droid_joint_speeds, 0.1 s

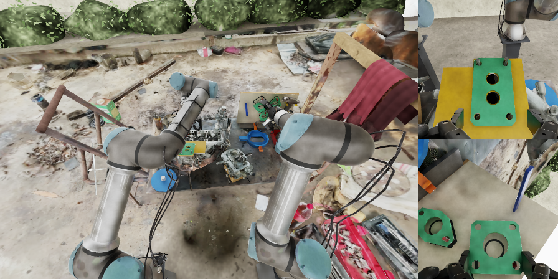R joints 65 -58 111 -210 -58 41, 761 -356 219, 93 15 -33, 17 63 76, 70. L joints 65 -36 35 -41 -105 -12, 582 100 184, -75 8 -66, 12 99 -1, 82. Camera -43 26 924, 63 -4 -77, -8 -100 -2

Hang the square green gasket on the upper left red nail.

[0.00, 0.01, -0.02, 0.02, 0.00, 0.00, 0.66, 0.00, 0.00, 0.00, 0.00, 0.00, 0.00, 0.07]
